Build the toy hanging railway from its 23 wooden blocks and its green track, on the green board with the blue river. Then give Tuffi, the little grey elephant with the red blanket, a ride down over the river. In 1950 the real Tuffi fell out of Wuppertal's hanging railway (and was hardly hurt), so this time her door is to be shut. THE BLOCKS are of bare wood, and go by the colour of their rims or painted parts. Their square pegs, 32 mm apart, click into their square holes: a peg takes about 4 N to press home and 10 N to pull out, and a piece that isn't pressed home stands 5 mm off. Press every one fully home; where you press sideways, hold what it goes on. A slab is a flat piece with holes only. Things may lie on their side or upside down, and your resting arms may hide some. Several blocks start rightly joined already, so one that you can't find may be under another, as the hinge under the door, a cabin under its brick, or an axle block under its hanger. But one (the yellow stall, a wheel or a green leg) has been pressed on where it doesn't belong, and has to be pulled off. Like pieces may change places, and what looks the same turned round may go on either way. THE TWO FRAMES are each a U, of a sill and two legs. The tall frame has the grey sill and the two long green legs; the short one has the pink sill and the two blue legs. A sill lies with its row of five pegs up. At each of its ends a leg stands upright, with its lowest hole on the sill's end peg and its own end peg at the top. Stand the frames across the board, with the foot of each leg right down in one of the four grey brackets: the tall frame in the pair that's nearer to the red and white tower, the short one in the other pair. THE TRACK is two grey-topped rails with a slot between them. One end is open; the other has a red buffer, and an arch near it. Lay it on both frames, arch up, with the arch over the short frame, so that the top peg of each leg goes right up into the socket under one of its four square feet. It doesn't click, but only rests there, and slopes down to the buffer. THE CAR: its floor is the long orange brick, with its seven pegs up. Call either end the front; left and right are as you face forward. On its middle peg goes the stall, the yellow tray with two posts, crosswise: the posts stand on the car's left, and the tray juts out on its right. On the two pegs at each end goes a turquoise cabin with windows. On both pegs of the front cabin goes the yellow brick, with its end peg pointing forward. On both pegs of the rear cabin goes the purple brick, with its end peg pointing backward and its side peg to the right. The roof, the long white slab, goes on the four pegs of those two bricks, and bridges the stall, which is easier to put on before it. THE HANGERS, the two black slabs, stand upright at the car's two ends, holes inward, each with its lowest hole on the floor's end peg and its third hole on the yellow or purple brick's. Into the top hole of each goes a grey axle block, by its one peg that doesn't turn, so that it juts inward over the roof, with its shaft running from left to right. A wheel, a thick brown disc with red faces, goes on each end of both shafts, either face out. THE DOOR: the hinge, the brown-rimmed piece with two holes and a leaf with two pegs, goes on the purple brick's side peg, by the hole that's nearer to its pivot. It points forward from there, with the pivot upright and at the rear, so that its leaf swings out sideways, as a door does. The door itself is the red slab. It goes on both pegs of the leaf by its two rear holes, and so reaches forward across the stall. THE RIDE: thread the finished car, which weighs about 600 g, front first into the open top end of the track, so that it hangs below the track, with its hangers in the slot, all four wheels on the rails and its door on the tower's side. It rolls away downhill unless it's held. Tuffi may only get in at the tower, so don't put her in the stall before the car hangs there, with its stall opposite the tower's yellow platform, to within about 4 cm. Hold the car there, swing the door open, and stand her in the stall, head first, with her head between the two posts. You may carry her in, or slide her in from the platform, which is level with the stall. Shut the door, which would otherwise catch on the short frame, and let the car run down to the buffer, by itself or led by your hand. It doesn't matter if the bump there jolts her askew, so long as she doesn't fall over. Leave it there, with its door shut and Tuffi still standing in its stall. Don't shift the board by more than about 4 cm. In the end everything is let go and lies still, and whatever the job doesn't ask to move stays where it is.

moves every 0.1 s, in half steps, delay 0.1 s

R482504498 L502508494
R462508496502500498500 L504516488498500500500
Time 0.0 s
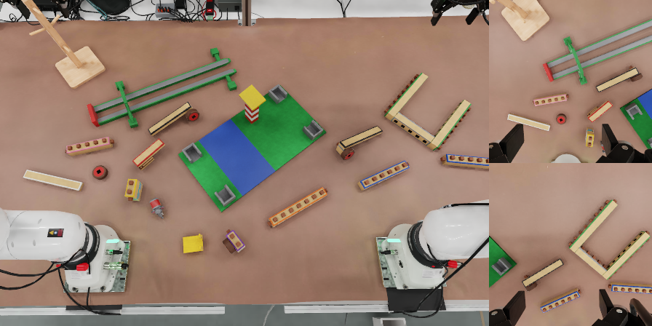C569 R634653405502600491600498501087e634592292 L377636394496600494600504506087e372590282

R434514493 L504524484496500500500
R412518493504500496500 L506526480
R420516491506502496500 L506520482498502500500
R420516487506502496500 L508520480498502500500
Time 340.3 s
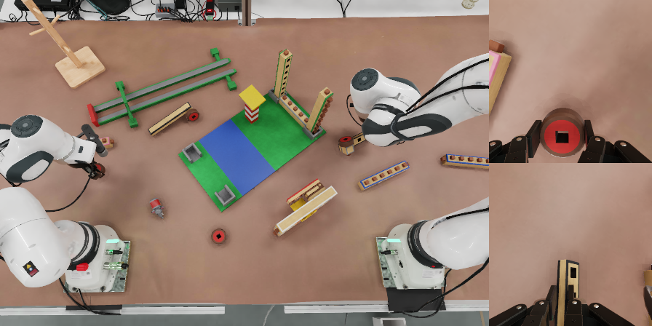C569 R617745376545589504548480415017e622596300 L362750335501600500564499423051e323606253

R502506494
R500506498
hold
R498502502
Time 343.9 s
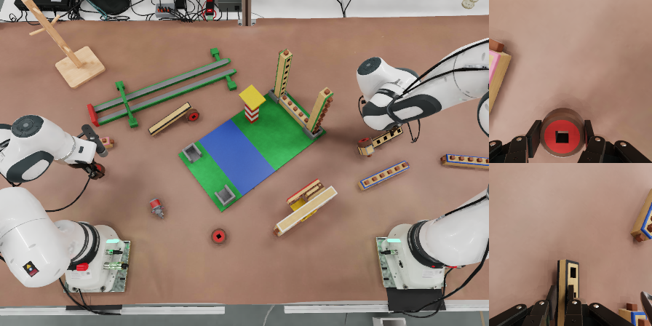C569 R635750376555582483546454424017e622601312 L362750335501600500564500423051e324606254

R506512508494502494505
R504506508496502494505
R504502510496502494500
R504502508496502494500
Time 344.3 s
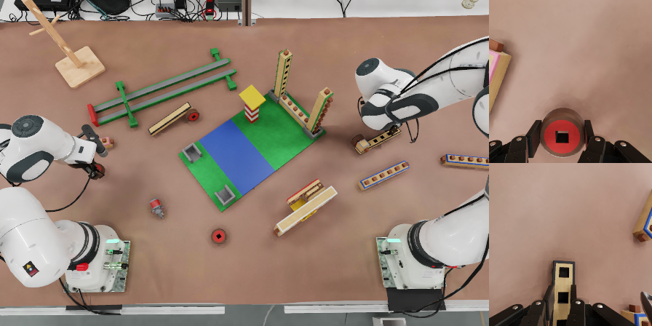C569 R635751376555582482545453424022e621602314 L362750335501600500564500423051e324606254

R504502506496502494500
R500500500500500500500
R500500500
hold
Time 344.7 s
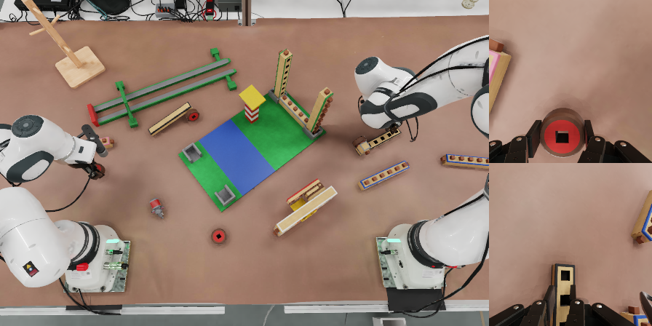C569 R636751376556581481544452425022e621603314 L362750335501600500564500423051e324606254

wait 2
R500494498 L504484504
R500488498 L506468508502500502490
R500484498 L526456526506500508490
R500478498 L542450540510500512490
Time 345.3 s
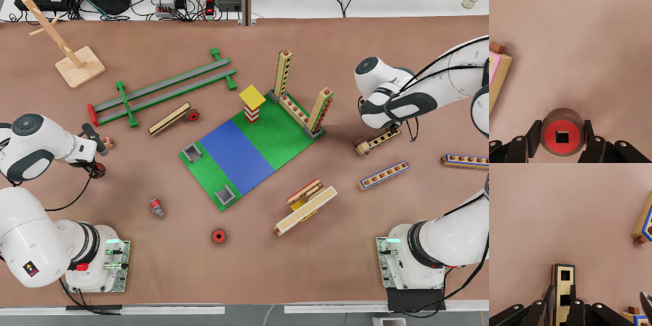C569 R636751376556581481545451425022e621603314 L363749336500600500564500423051e325605254

R500478498 L542458538510498510490
R500474498 L554460545512498512490
R500472498 L558464549512498514490e500494546
R502470496 L563462555514496516490e513484562
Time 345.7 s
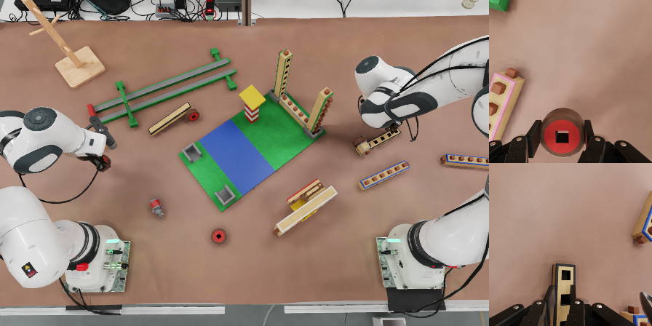C569 R636750377556581481545452425022e621602314 L370744341495600506565507424051e326603258

R502472494 L546472542510498514490
R504472492 L546468538512498516490
R504472490 L546466532514496518490
R502470490 L554460535518494520490
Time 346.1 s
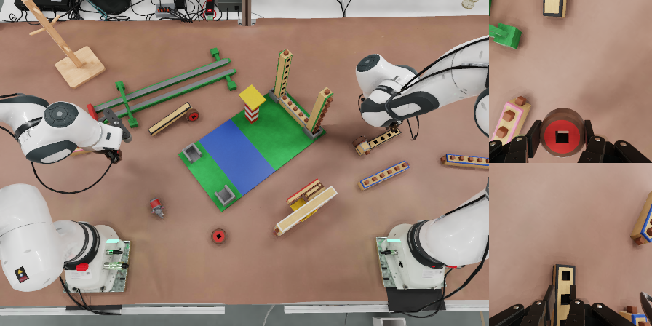C569 R636749377555581482545452425022e622602313 L381739348491599512565515426051e328601266

R502472490 L540468526514494516490
R502472488498500500500 L544466520516494516490
R502472486498498500500 L548460516518494516490
R500470486 L558452517522492516490
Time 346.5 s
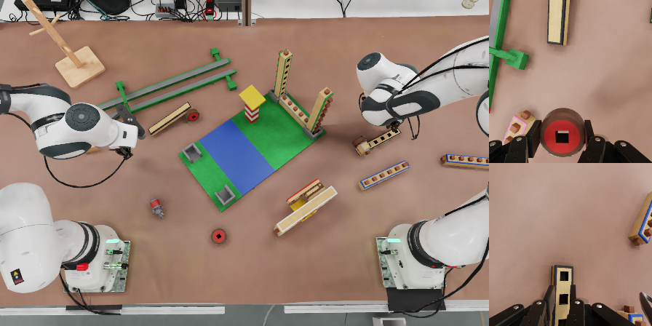C569 R636748377555581481545452425022e622601312 L390734351485597520566525429051e334598271

R500472488 L542460514518494514490
R498470482498494504500 L546456510518494514490
R496468476496490508500 L548454508520492512490
R496466468494486510500 L558446509522490512490
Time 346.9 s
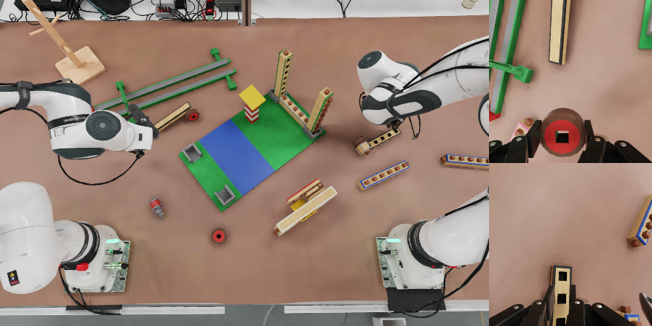C569 R635746377555581481547451427022e622601311 L400729351480594528566534433051e339596273

R498468470496488510500 L542456508518492512490
R496468466496486512500 L544454506520494512490
R492470466496482514500 L548452504522492512490
R488472464494478518500 L556444503524490512490
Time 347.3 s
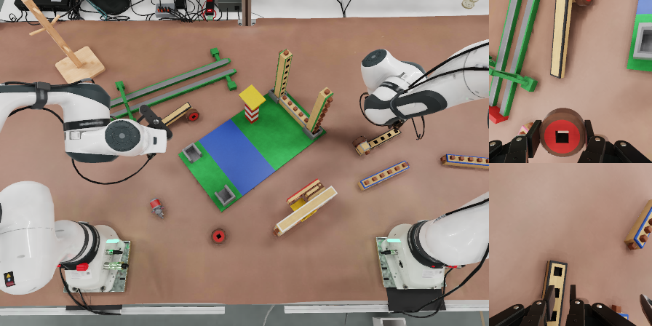C569 R635743375553583481554450432022e624598307 L410723350476590536567542439051e343594274

R488476470498482514500 L542454504520492510490
R488478470498482516506 L546452504522494510490
R484478470498480518506 L548450502522492510490
R482478470496476520506 L556442497524490510490
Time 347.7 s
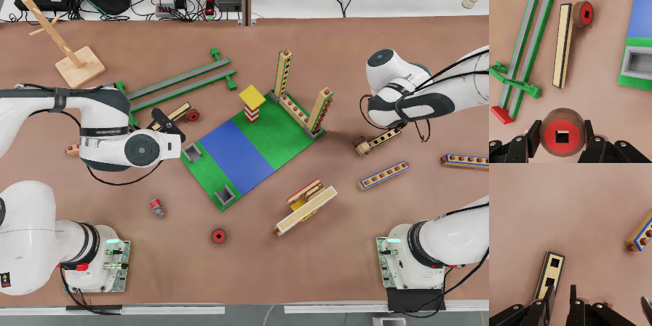C569 R633741372549586483564451441028e626596302 L420717348473585544567550445051e350592275

R486480474498480516500 L544450500520492508490
R486480474498480516505 L548448498522492508490
R484480474498478516505 L548448496522492508490
R480480474498474518500 L556442493524490508490
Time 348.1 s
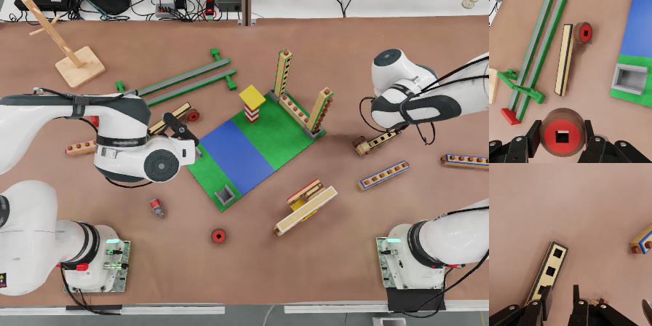C569 R631740370545588484572454449031e627594298 L429711346470581551567555451051e356591275

R484482478500480514500 L542450498520492508490
R484480478500480516505 L548450496520492508490
R482480478498478516505 L550448493522490506490
R480478476498474518500 L558442489524488506490
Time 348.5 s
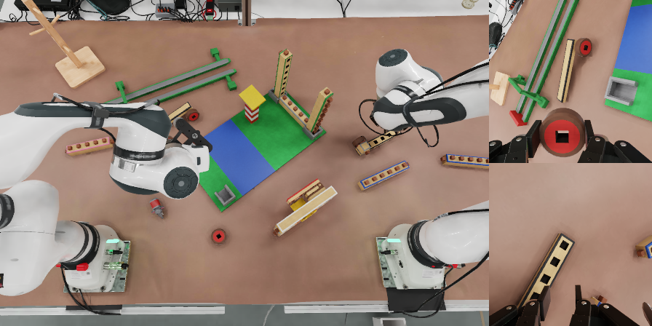C569 R629738368540590485581457459035e628593295 L438706342468576557567560457051e363590275

R484480480500480514500 L544450494520490506490
R484480478502480514505 L548450492520492506490
R482480478502478516505 L550448491520490504490
R478480478500474518500 L556442485522490504490
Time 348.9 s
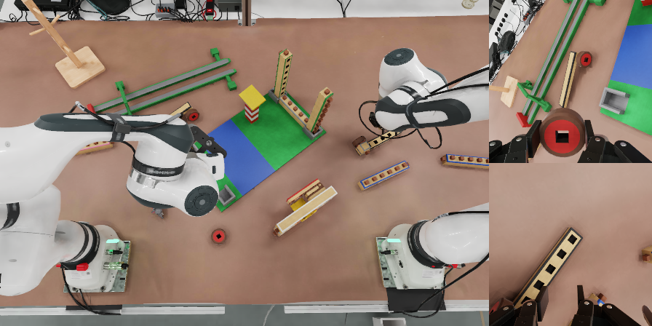C569 R626737367536592487587462469040e629592291 L447700338467570563568564464051e371589274

R484482480502480514500 L542448490518490504490
R484482480502480514505 L548448488520492504490
R482482480502478514505 L550448487520490504490
R478482478502474516500 L558442481522490504490
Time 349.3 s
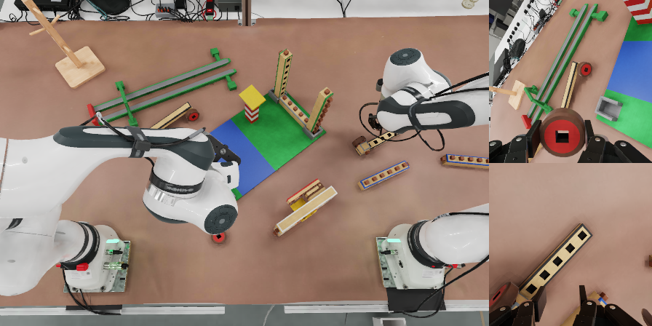C569 R624736365531594488592467480045e630591287 L456695334466565568568567470051e378590272

R482484482502480512500 L544450488518490504490
R480484480504478514500 L548450484518490502490
R478484480504476514500 L550450483518490502490
R474482480502472516500 L558444479520488500490
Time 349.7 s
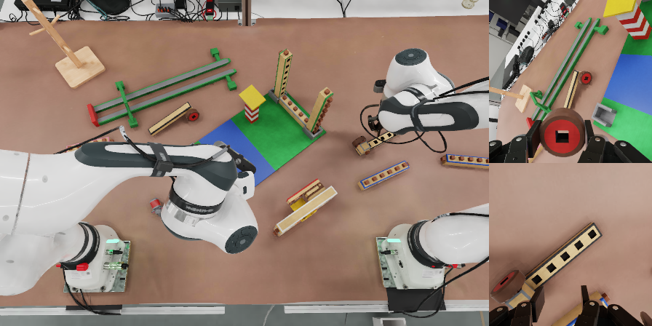C569 R621735364526596489596473491047e631591285 L465690328465559573568569477051e386591270

R478484480504478512500 L544450486516490502490
R476484480504478514500 L548450482516490500490
R474484480504476514500 L550450479516490500490
R472484478504472516500 L556444473518488500490
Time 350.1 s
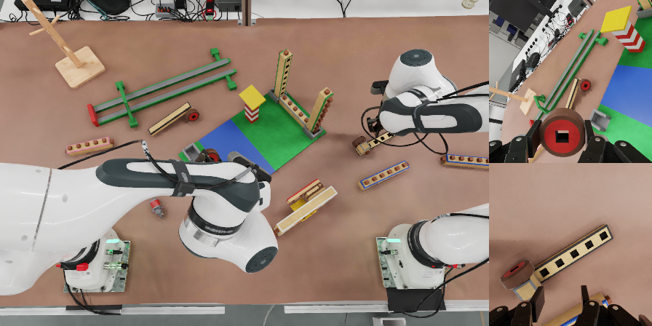C569 R619734363521597491598479503047e631590282 L474686323465554576569570482051e394592267

R478486482504480512500 L542452482514490500490
R478486482506478514500 L548452478514490500490
R478486482506476514500 L550454477514490500490
R474488480506472516500 L556448469516488498490
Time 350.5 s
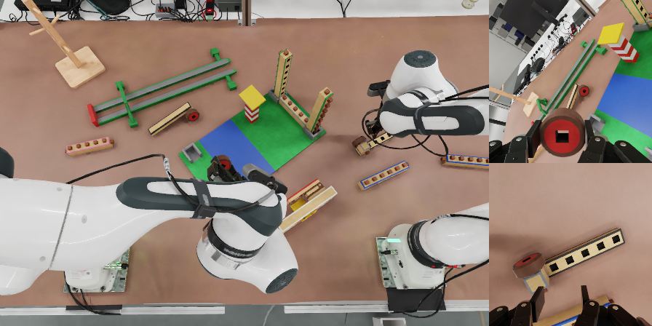C569 R616733362517598493598484515047e632590279 L482682317464550579569571487051e401595264

R480488482506480514500 L544454478514490498490
R478490482506480514500 L548454474512490498490
R476490482506478514500 L550454473512490498490e558532493
R474492482506474516500 L556448467512488498490e564536493
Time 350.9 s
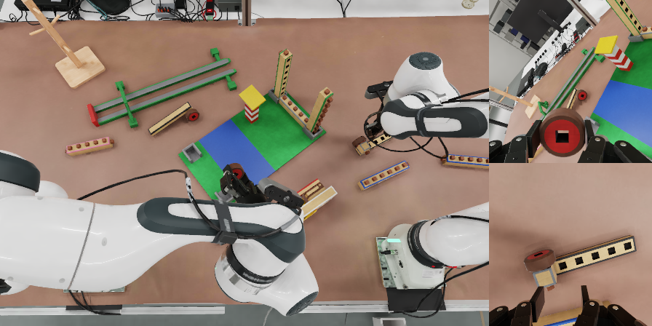C569 R613732361512599494596490527047e633590277 L491678309465546581570571491051e409599261

R478492482506480512500 L544454478510488498490
R478496482506480512500 L550454483512490498490
R478498484508480512500 L550454487512490496490
R476500484508478514500 L550452487514490496490
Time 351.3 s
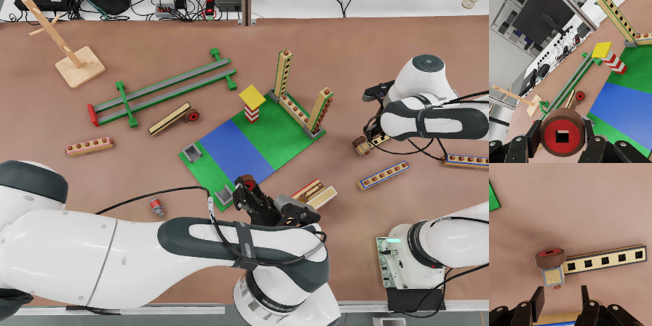C569 R610733360507600496593495537047e634590276 L498676301464544582571570493051e416603259

R482498484506484512500 L540454496512492498490
R486506484506488510500 L536452498514492498490
R488510488506490508500 L532452502514492498490
R488514488506492508500 L528450504514494498490
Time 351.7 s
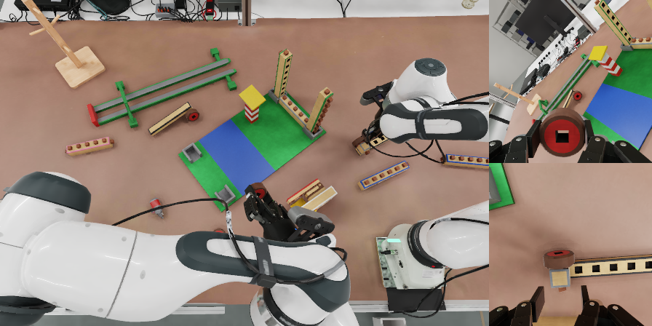C569 R608734359503600497589499545047e634590276 L504675296463543582572569496051e422608256

R488516488506492506500 L526450506512494498490
R490514490504494506500 L520452514512494498490
R492516492504496504500 L516452516512496500490
R492518494 L514452520512496500490
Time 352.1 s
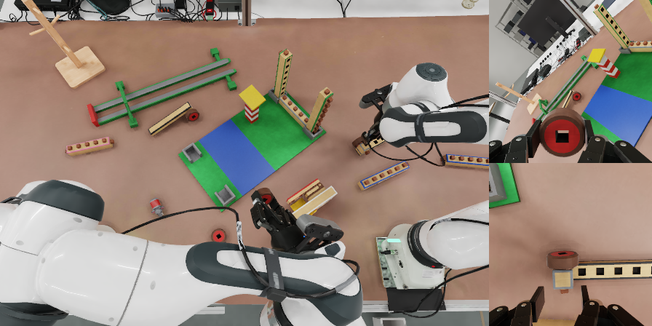C569 R607736358501600499588500548047e634590276 L508674292463542583573569498051e425611254

R494522496 L514454518512496500490
R494526496 L514452518510496500490
R494528498 L514452516510496500490
R494524498 L510454520510496500490
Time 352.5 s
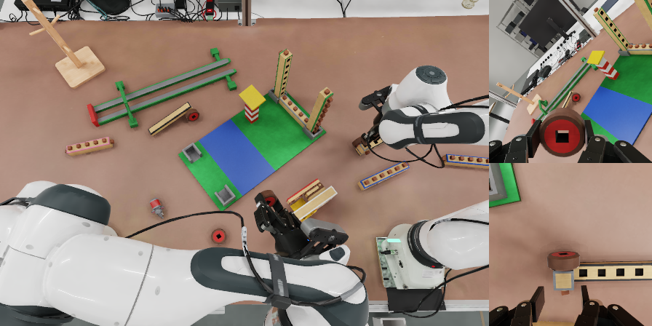C569 R607737358500600499587500549047e634590277 L510673291463542583573568499051e427613253

R494518498 L506454524510496502490
R494514498 L502456528510496502490
R494510498 L500456530510496502490
R496508498 L500456532508496502490
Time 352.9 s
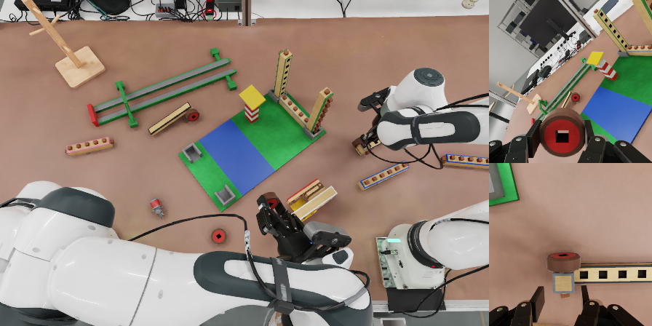C569 R607739358500600499587500549047e633590279 L511673290463541583574568499051e428614253

R498506496 L500456532508496502490
L500464528506496502490
L500478522
L500490514
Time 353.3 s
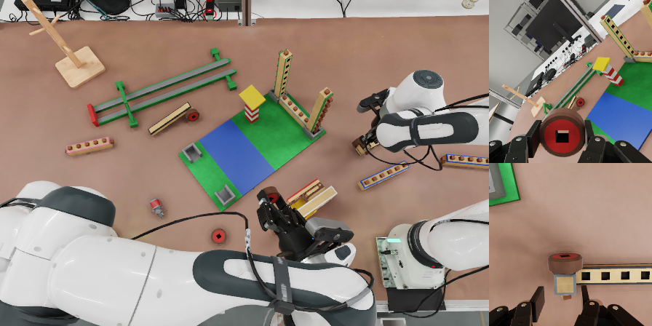C569 R606740358500600500587500549047e633590280 L511668293462538584573568503051e428614253

L500500504
hold
L500504496
L500502496
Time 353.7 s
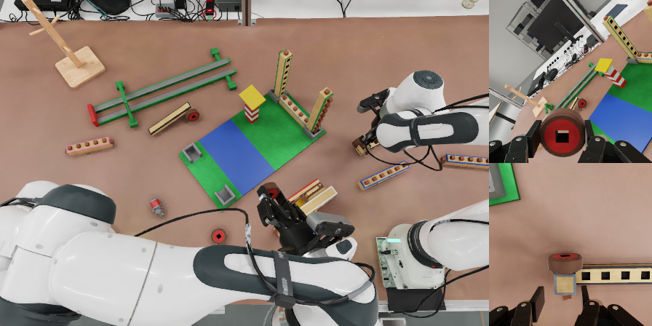C569 R606740358500600500587500549047e633590280 L511667294461538584573568504051e429614254

L500500496
L500498496
L500498496
hold
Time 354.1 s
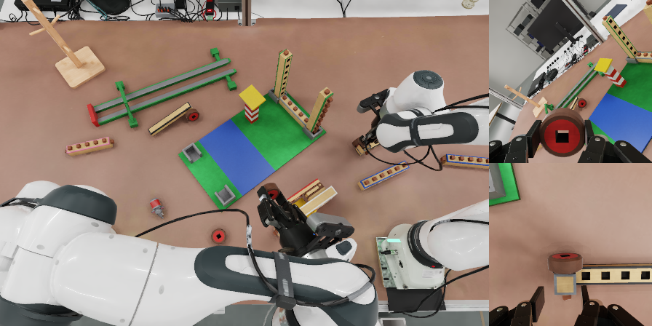C569 R606740358500600500587500549047e633590280 L511667294461538584573568503051e429615254

hold
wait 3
R500504502
R502508502500502500500
R502514504
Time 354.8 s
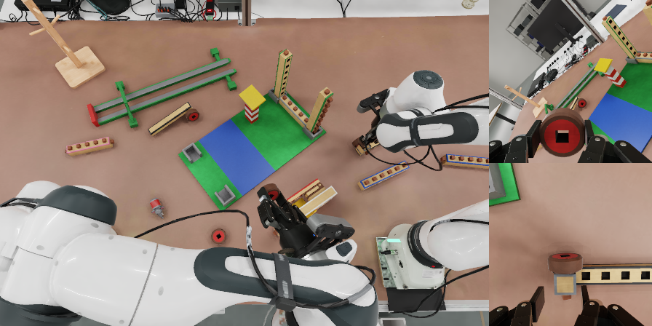C569 R606740358500600500587500549047e633590280 L511667294461537584573568503051e429615254

R502520504
R502528502
R502534502
R502536500
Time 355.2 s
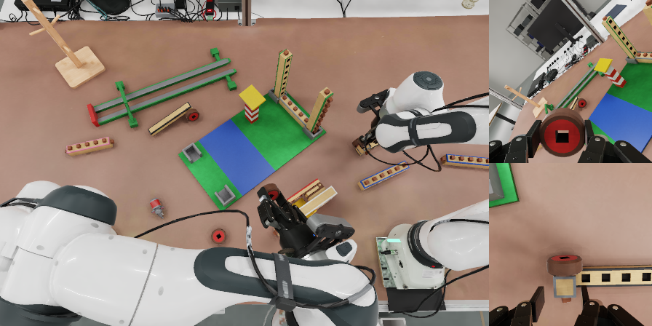C569 R606742358499600500588500548047e632590282 L511667294461537584573568503051e429615254

R502538500
R500536500
R500534500
R498530500
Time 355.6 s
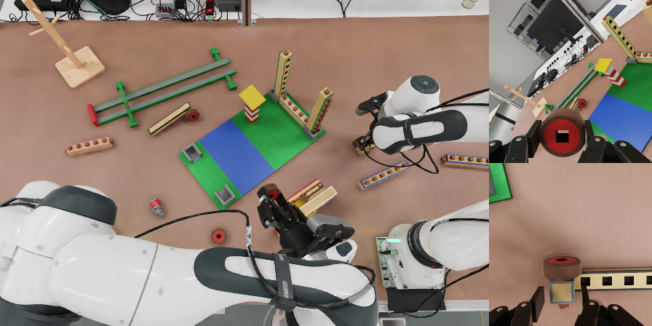C569 R607746358499600500588500548047e630591286 L511667294461537584573568503051e429615254

R496528500
R496524500
R494520502
R494518502
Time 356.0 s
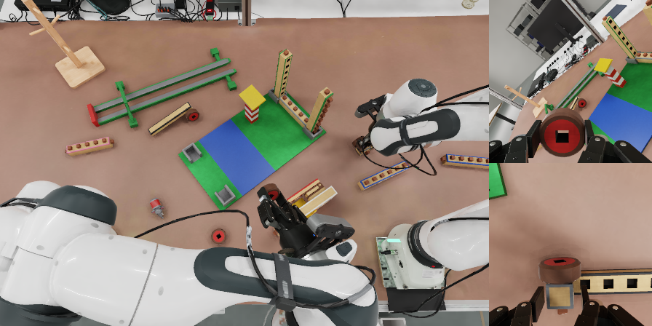C569 R607749358499600500588500548047e629592289 L511667294461537584573568503051e429615254

R494514502
R494512502
R494510502
R492508502
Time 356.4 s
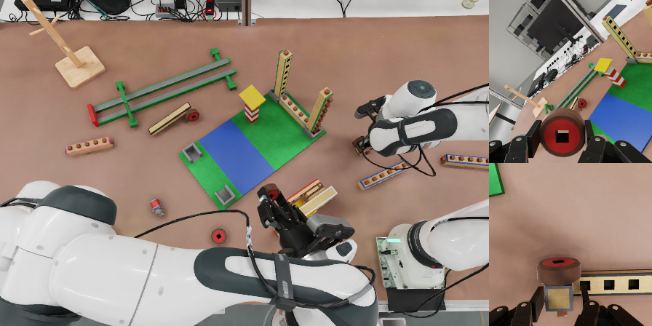C569 R608750358500600500588500548047e628592290 L511667294461537584573568503051e429615254

R492508502
R492506502
R494506502
R496506504
R496504504
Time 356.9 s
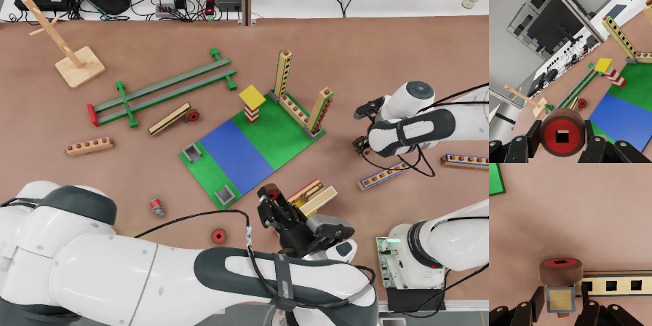C569 R607751358500600500588500548047e628592291 L511667294461537584573568503051e429615254

R498502506
R500500504500502500489
R500498502500502500489
R500498500500502500490
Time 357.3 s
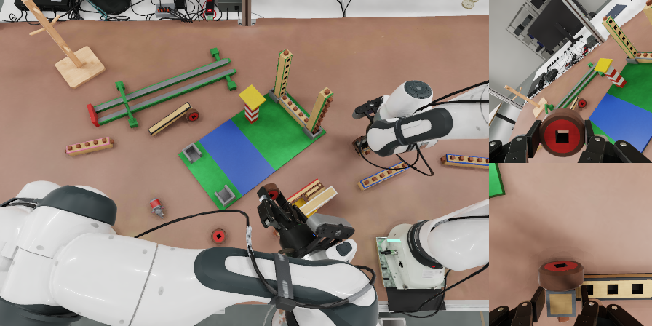C569 R607751358500600500588500548041e627592292 L511667294461537584573568503051e429615254

hold
hold
hold
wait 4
R502498498500500500492
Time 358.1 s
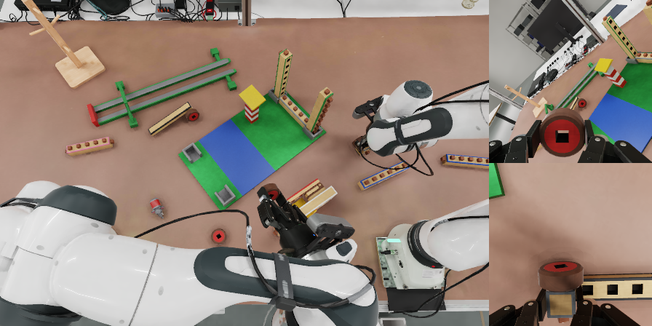C569 R607751359500600500588500548036e627592292 L511667294461537584573568503051e429614254

R502498498500500500492
R502498498500500500493
hold
hold
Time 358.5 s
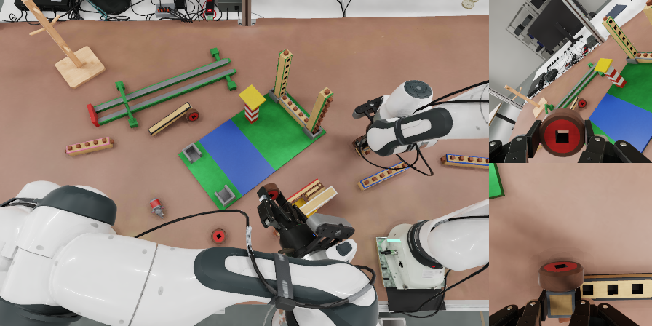C569 R606751359500600500588500547032e627592292 L511667294461537584573568503051e429614254

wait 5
R502498498500500500468
hold
hold
hold
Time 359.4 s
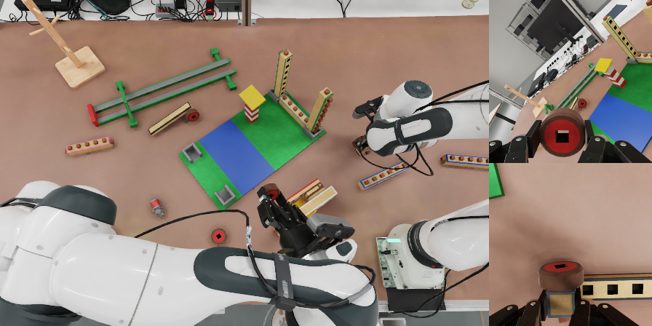C569 R607751359500600500588500547032e627592292 L511667294461537584573568503051e429614254

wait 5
R500496498
R498492498
R498486498
R498478498
R498468500
R498462500
R498462500
